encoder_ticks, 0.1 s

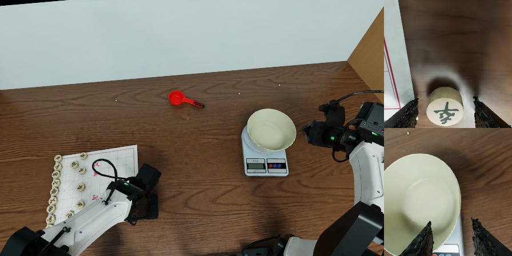R joints -35 84 62 -35 -29 -15, 338 -399 178, 67 12 -74, -13 -95 -27, 32. L joints -33 84 36 -40 -1 -33, 180 139 17, 3 0 -100, 1 -100 0, 39. Camera 23 -15 813, 50 -3 -87, -10 -99 -2
1647,3009,2753,1646,1713,1878,32,1677,3007,2461,1592,2040,1677,39

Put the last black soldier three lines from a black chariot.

1647,3009,2753,1646,1713,1878,32,1676,3011,2462,1592,2037,1676,34
